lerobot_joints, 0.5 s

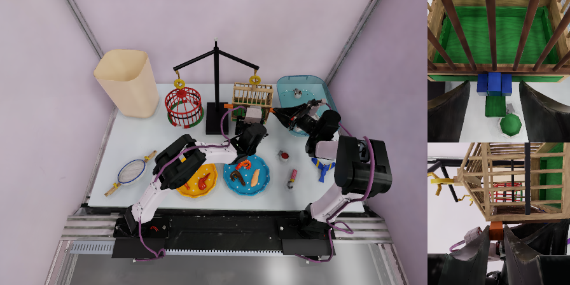R joints -10 100 39 60 -51 88, 406 -216 205, 75 66 1, 2 -1 -100, 14. L joints -57 133 88 24 -48 -15, 420 -114 105, 97 -13 -22, -13 -99 -1, 55. Camera -123 9 849, 51 3 -86, 1 -100 -3
{"right_j1.pos": -9.7, "right_j2.pos": 99.6, "right_j3.pos": 38.7, "right_j4.pos": 60.2, "right_j5.pos": -50.7, "right_j6.pos": 87.7, "right_grip.pos": 16, "left_j1.pos": -56.9, "left_j2.pos": 132.9, "left_j3.pos": 88.1, "left_j4.pos": 24.4, "left_j5.pos": -47.8, "left_j6.pos": -14.7, "left_grip.pos": 65}

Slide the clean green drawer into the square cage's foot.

{"right_j1.pos": -9.8, "right_j2.pos": 99.5, "right_j3.pos": 38.6, "right_j4.pos": 60.2, "right_j5.pos": -50.5, "right_j6.pos": 87.7, "right_grip.pos": 34, "left_j1.pos": -56.9, "left_j2.pos": 132.7, "left_j3.pos": 87.8, "left_j4.pos": 24.5, "left_j5.pos": -47.9, "left_j6.pos": -14.8, "left_grip.pos": 66}
